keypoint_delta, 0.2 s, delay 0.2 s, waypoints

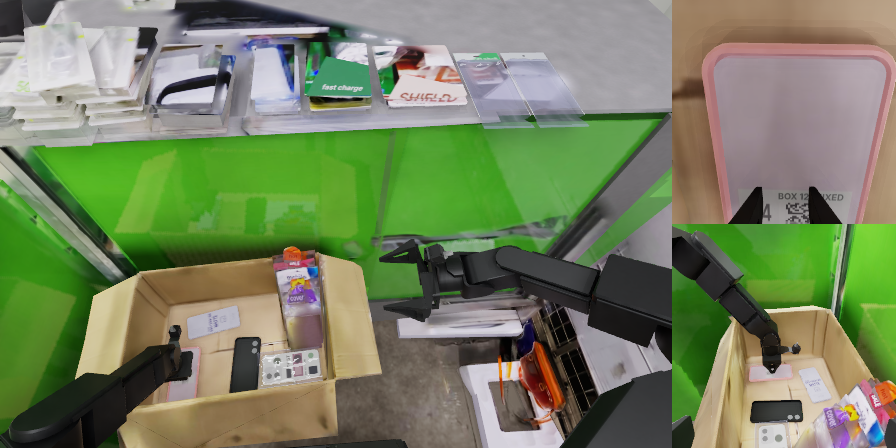R 119 650 310, -98 21 -2, -1 2 100, 99. L -402 1112 241, -2 100 0, 99 2 12, 24. Camera 1140, 3 83 56, 100 -3 0

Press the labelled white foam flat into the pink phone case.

R500500500501501500500500500 L519501504507499500498500500
